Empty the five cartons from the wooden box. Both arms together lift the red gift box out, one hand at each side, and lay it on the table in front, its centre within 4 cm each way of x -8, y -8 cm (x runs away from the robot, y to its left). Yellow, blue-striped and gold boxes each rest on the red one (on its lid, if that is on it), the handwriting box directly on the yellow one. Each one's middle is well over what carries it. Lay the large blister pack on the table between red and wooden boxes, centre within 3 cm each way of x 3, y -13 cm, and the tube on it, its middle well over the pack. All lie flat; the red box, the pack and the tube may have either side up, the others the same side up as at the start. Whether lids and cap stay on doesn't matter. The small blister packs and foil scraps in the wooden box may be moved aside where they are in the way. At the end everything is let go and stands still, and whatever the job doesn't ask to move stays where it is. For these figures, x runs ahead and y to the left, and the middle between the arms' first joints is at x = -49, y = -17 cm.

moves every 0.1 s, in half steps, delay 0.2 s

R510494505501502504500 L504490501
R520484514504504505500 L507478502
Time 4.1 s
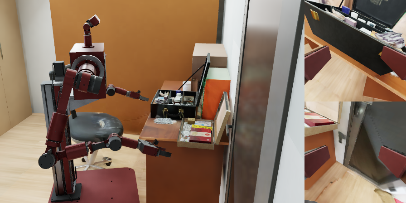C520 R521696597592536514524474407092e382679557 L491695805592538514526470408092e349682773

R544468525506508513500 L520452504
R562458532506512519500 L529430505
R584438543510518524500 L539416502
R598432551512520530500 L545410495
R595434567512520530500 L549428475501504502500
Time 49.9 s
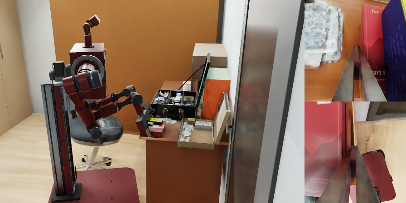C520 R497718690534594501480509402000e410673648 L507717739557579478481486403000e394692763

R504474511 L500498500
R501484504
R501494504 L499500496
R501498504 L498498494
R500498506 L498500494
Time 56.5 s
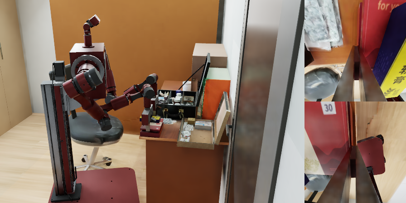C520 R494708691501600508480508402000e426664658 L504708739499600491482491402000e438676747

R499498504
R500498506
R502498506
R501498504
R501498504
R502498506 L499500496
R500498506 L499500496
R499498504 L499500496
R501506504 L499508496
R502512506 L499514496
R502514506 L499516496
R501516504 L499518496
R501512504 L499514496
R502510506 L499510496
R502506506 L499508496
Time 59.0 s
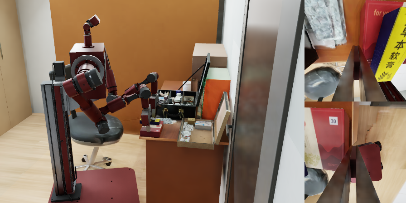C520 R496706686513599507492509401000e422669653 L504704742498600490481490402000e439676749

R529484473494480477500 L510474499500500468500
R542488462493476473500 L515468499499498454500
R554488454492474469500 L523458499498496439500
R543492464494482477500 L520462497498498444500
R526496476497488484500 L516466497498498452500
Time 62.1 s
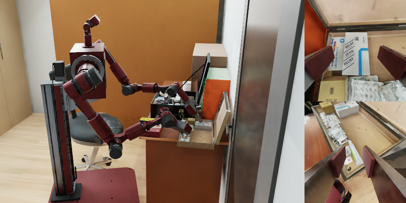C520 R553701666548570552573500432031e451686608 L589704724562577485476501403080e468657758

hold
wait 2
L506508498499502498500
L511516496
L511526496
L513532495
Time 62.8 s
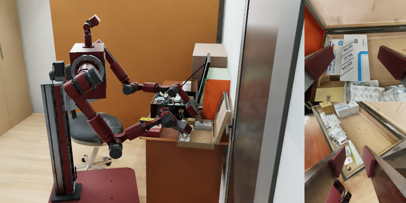C520 R553701666548570552573500432031e451686608 L591706722562577484475501403080e469654758

L509530497
L504522501
L501510502
hold
hold
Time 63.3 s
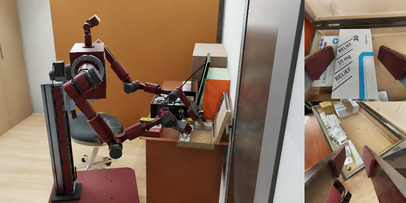C520 R553701666548570552573500432031e451686608 L593712722562577484475500403080e471652758

hold
L500500500500502500469
L500502500500502500469
L500500500500500500489
L500500500500500500493
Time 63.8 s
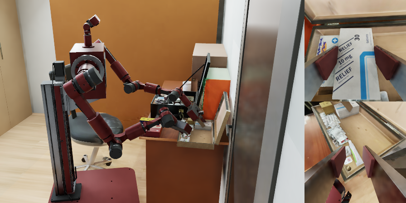C520 R553701666548570552573500432031e451686608 L592712722562577484474501403058e471652758

L499500498500500500493
L500500500500500500493
L500490500
L500478500
L497454499
L497434499
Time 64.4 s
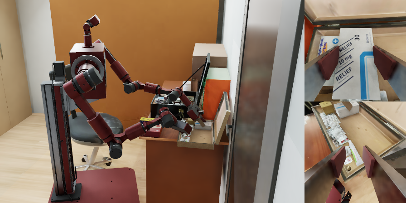C520 R553701666548570552573500432031e451686608 L593711722562577484475500403056e471653758

L484442495500506500490
L468456492500514500490
L441476488500524500490
L419492485500534500490
L394502481499542503490
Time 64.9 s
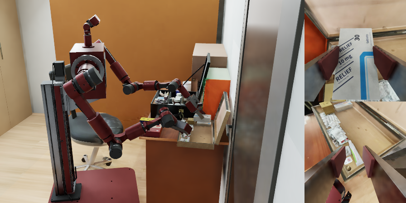C520 R553701666548570552573500432031e451686608 L588696721562576479467501406056e468656759

L379502480499548503490
L374502478501550502490
L374502478500550500490
R501500510 L374500478498550501490
R504500518 L372502478499550503490
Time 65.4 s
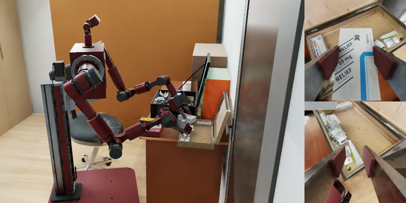C520 R553701666548570552573500432031e451686608 L559695715547577456431501428056e456671769

R506500542 L375500479501550502490
R511498562 L377498479500550500490
R513498588501500497500 L375498479500552500490
R517496604 L375498479501552502490
R517496612504500499500 L377498479501550502490
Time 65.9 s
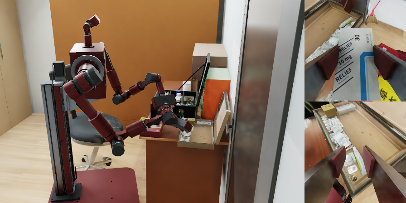C520 R555701676549570552573500432031e453684614 L526694709522577440405501468056e448678779

R520494614 L379498480500548500490
R519502612 L397500484500542500490
R522506609501498497500 L418502488500536500490
R520514588 L449514492500522500490
R518516572 L471528495501510502490
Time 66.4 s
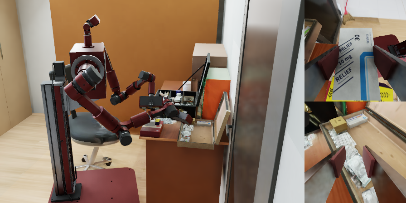C520 R560702705550569553573500432031e458677629 L496694704494577437401501511056e444681784

R514512548 L487536498
R510508528 L496540499
R504504511 L500534500
L500524500
L500512500
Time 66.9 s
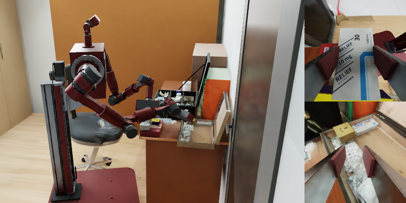C520 R564705719550568554574500432031e463670636 L490701703488577437402500519056e441683786

hold
hold
hold
L502500499500498500520
L502500499500500500520
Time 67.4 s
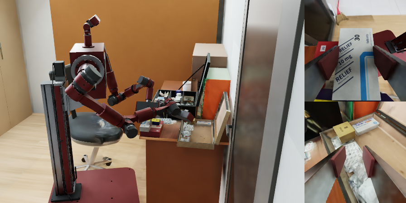C520 R564706719550568554574500432031e463670636 L490704703488577437402501519056e440683786

L500500500500500500507
hold
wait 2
R504510507 L500494500
R509522514 L500488500
R512532517 L500472500
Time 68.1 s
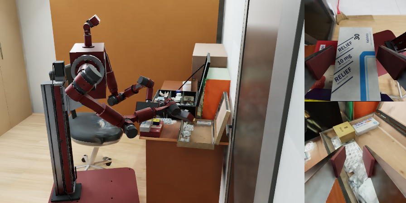C520 R564706719550568554573500432031e463670636 L490704703488577437402500518076e440683786

R512538517 L500460500
R508534510 L506458500
R503526503 L513462502
R512514498 L525474506499490498500
R521504495 L537484509499482498500
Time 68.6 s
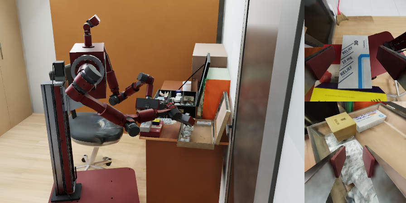C520 R566714723550568554573500432031e466668636 L490697703488577438402499518076e443682785

R532502489 L551494512500476500500
R540502486 L564498514500474500500
R549502483 L578500518499468498500
R557502481 L587500521499464498500
R559504476 L590500522499462498500
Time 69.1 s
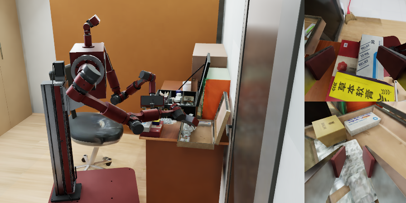C520 R574714721550567554573500432031e473664635 L503694706501577436400500499076e445680784

R561504473 L592500521497462499500
R548504460500502500500 L592500521498462501500
R533502449499504503500 L592500521500462500500
R516504429496506506500 L592498521499464498500
R503504415494506506500 L590498522499464498500
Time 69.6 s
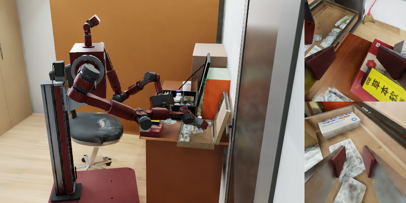C520 R587716713550568553573500432030e483658631 L527694712524576440407501464076e447679780

R494506407494508506500 L590500522499462498500
R494504407494508506500 L592500521499462498500
R494504407492506507500 L592498521499462498500
R496504406494508506500 L592496521499462498500
R496502408494508506500 L592500521500462500500
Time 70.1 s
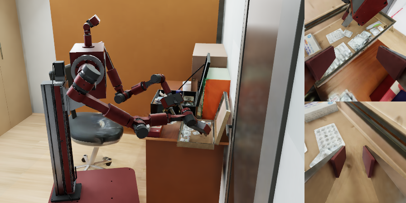C520 R587716688549574546568500427030e480666621 L554694719546576453427501431076e453674773

R494504407494508506500 L592502521500462500500
R496502413494508506500 L590512516499462498500
R496504419494506506500 L587522513499462498500
R498502444495504504500 L576530506499466498500
R498502465 L568532502499470498500
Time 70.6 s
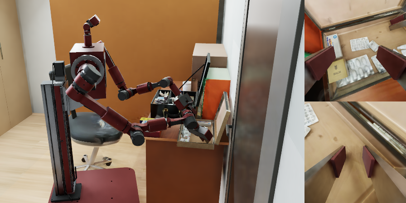C520 R586717668547579539563500423030e478671612 L575697724559575470454501411076e460667765

R499500484 L552530499499476498500
R498500494 L542522498499480498500
L527516499500486500500
L516506499502494499500
L508502499
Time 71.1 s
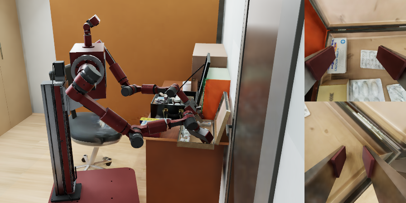C520 R586717662547580537563500422030e478672609 L590705725565575484476500403076e466658758

hold
hold
hold
R502488499 L504506501
R500474500 L509514501
R496460499 L513522500
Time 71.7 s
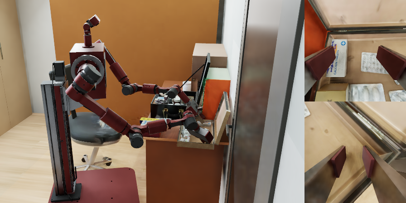C520 R586716662547580537563500422030e478672609 L592706725565575486478501402076e468656757

R492450501 L515526501
R482460504503492497500 L511522501
R474472505508482493500 L504518501
R448480509511472490500 L500516500
R430480511514464487500 L500516500
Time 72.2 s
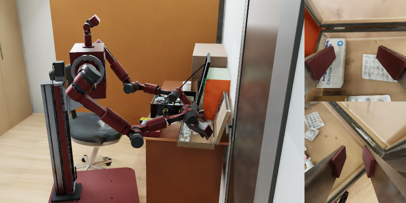C520 R583706662547578541566500425030e477673608 L594711724565574486478501403076e470653758

R442488509511472490500 L499510492
R463492504509484495500 L496502482
R482496502503492497500 L495500472
R496500499 L493500467
L493500467
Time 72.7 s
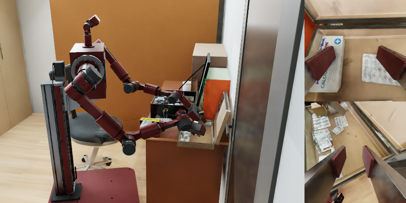C520 R571702664542570558581500441030e470679602 L594713723566574486478501402076e470652757

L493498467
L494500470
L495500474
L497488486
L499476496
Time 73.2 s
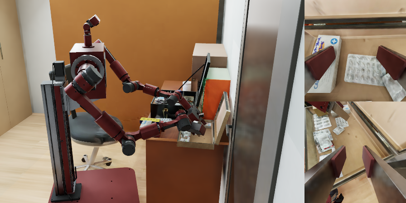C520 R571702664542570558581500441030e469680602 L593714714565574486478501402076e470651753

L502478512
L504482524
L509490545
L512498566
L511500556
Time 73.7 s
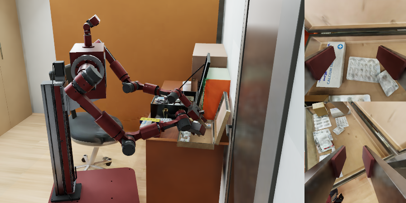C520 R571702664542570558581500442030e469680602 L593708716566574486478501403076e470651753

L508500535
L504500518
L499500504
hold
hold
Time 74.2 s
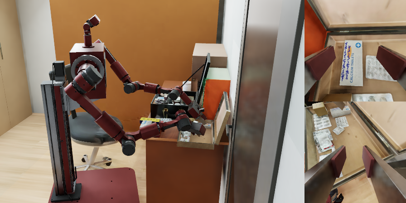C520 R571702664542570558581500442030e469680602 L595708726566574486478501402076e471653759

hold
hold
L500508506500504500487
L498516513500508500487
L498522511
L499524504
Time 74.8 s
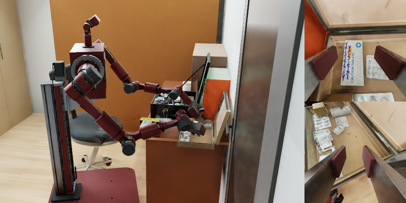C520 R571702664542570558581500442030e469680602 L595709727565574485476501403066e471653759

L501522502
L500522500
L500514500
hold
hold
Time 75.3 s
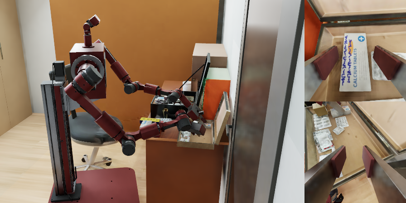C520 R571702664542570558581500442030e469680602 L594715728565574483474501403063e470654761

hold
L500500500500500500470
L500500500500500500470
L500500500500500500490
L500500500500500500495
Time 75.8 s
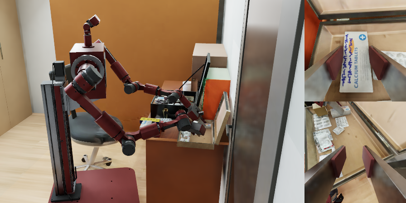C520 R571702664542570558581500442030e469680602 L594715728565574483474501403041e470654761

L500500500500500500495
L500500500500500500495
L500488500500500500505
L500476500
L500450500
L498428501
L485432499
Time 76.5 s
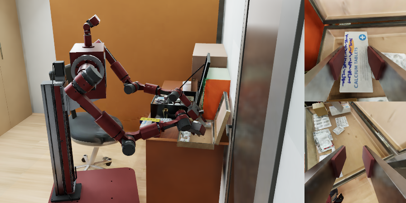C520 R571702664542570558581500442030e469680602 L594712728565574484475501403039e470655761

L472442499
L446464497
L425482498
L398498497
L381500498
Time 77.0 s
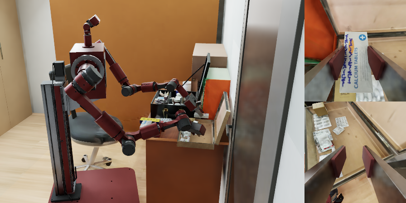C520 R571702664542570558581500442030e469680602 L587696728565574484475501403039e464661759

L372506497
L370504496
R503500509 L370504496
R506500519 L370504498
R512502540501502502500 L370502498
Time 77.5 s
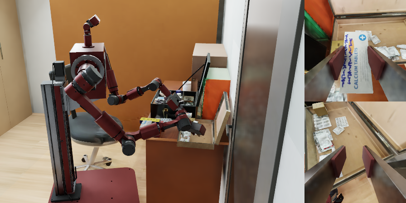C520 R571703664542570558581500442030e470679603 L553695727565574484475501403039e437679754

R515502556501504502500 L370502498
R523502579498504501500 L372502495
R529502596498504501500 L372502495
R527504605498504501500 L379502497
R525508604498504501500 L387502496
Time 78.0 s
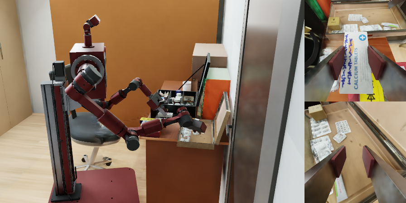C520 R575704678543571556579500439030e473675611 L522694726565574484475501403039e413687751

R520508588498504501500 L413506498498502501500
R514508571 L436510499e424494482
R509506545498502501500 L466520501e442492480
R505502528 L487532498
R503500514 L498530501
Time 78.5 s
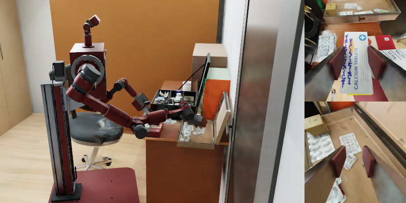C520 R580706701544573553577500436030e479666624 L499696726565574482474500404039e391689750

R501500504 L500524500
L500512500e488494489
Le492494484
hold
hold
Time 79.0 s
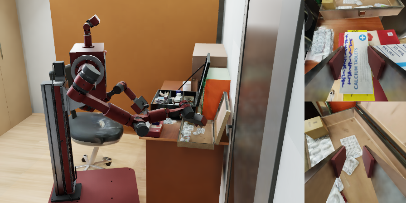C520 R581706703544573553577500436030e480664626 L499700726565574482474500404039e386689750

hold
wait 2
R494512502500500500470
R488522502501500502470
R485532501501500502493
R485536501
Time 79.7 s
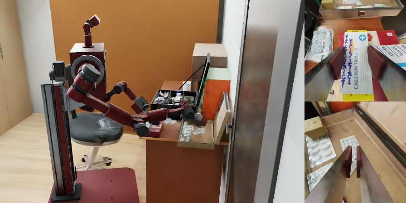C520 R581707703544572553577500436004e480665626 L499700726565574482474500404039e386688749

R490532501
R494526502
R498522501
R500520500
R501510489
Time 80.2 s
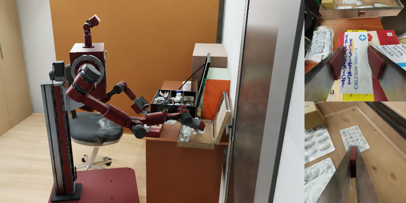C520 R578715703544573553577500436000e477667625 L499700726565574482474500404039e386688749

R501502478
R500504462
R500504449
R497506436495506504500
R497504429494510506500
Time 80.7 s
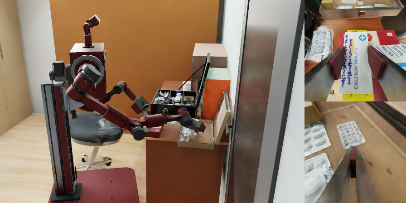C520 R578716698544572554577500436000e476669623 L499700726565574482474500404039e386688749

R497502429492510507500
R496504427492510507500
R496504427492510507500
R498504425492512507500
R496504427492510507500
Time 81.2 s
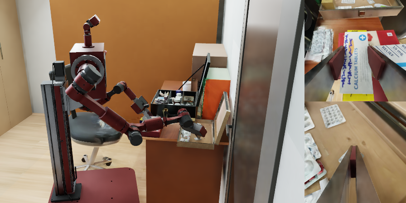C520 R578716678544578544571500429000e474673615 L499700726565574482474500404039e386688749

R495504430492510509500
R497502448494508506500
R499502466495504504500
R499492484
R498480494
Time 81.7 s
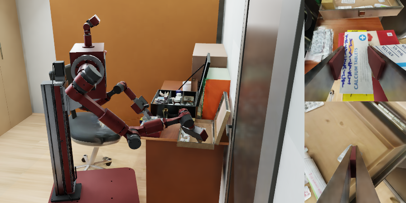C520 R577716664543583537565500424000e474675610 L499700726565574482474500404039e386688749

R500468506
R502462512
R505472534503496497500
R508486554504492494500
R510492585506490494500
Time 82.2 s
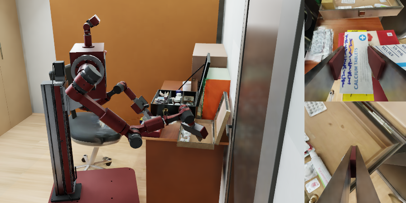C520 R577710666543583537565500424000e476673612 L499700726565574482474500404039e386688749

R513490606509488490500
R513490618509486490500
R514490620509486490500
R512490604508488493500
R511492587508490493500
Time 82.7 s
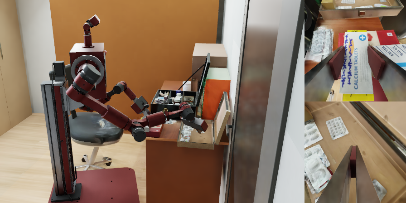C520 R580709689544577546572500431000e479668620 L499700726565574482474500404039e386688749

R507494559504494494500
R503498535503496497500
R501498516
R499500504
hold
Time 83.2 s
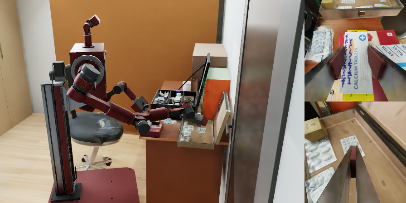C520 R582708706544573553577500436000e482662628 L499700726565574482474500404039e386688749

hold
hold
R504506507 L500500500500500500516
R509510514 L500500500502500499516
R514516523 L500500500500500500505
R518520528
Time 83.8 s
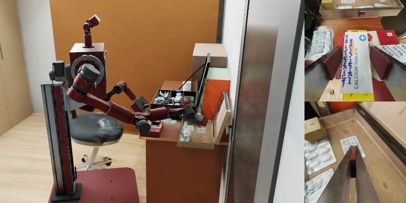C520 R583709707544572553577500436000e483661628 L499700726565574483474500403052e385688749

R515520525 L500492500e496490476
R511520520 L500486500e498488469
R506518511 L500472500
R503518503 L502460499
R500518500 L515466499
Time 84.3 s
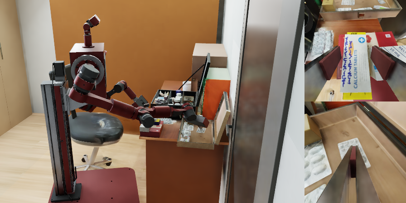C520 R586714713544572553577500436000e487654631 L499699726565574482474500404054e386687745

R500516500 L523476500e531486468
R500510487499502503500 L543486502e540486469
R500502475 L558496501500498500500
R498502452496504501500 L577500501500496500500
R501504434497508503500 L590500503
